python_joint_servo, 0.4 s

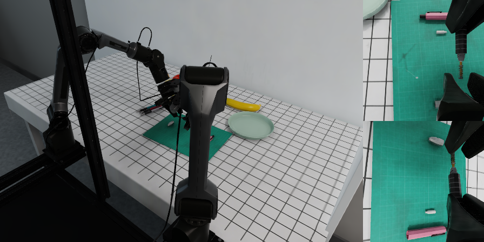R joints 32 98 -57 30 20 -93, 336 -34 94, 33 47 -82, 91 7 41, 13. L joints -24 109 -76 -34 52 86, 343 44 90, 1 -53 -85, -100 0 -1, 24. Camera -351 -530 668, 64 51 -56, 63 -78 1
right.servo_j([0.562, 1.719, -1.001, 0.525, 0.348, -1.618])
right.gripper.move(0.013)
left.servo_j([-0.417, 1.909, -1.332, -0.587, 0.902, 1.509])
left.gripper.move(0.024)

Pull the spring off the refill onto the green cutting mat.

right.servo_j([0.564, 1.718, -1.010, 0.521, 0.342, -1.611])
right.gripper.move(0.000)
left.servo_j([-0.418, 1.916, -1.332, -0.616, 0.903, 1.536])
